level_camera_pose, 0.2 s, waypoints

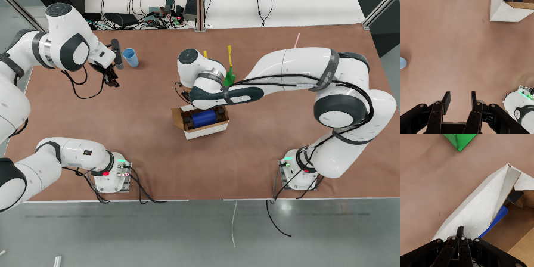R -43 857 429, 2 100 0, 86 -2 -50, 0. L -402 723 484, 0 100 0, 27 0 -96, 43. Camera 1051, -1 95 30, 100 1 0
R489714357502600500586498450000 L400681371500600500527500404043

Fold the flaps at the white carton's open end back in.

R492720352500600500586500450000
